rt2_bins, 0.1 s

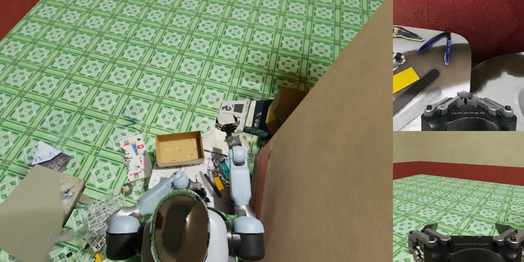R 665 -209 260, 95 15 -26, 16 -99 2, 104. L 181 -118 35, -29 -59 -76, -95 28 14, 0. Camera 25 -34 1378, 43 0 -90, 0 -100 0

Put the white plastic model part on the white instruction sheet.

0 128 128 128 128 128 128 0 130 133 128 123 129 130 176
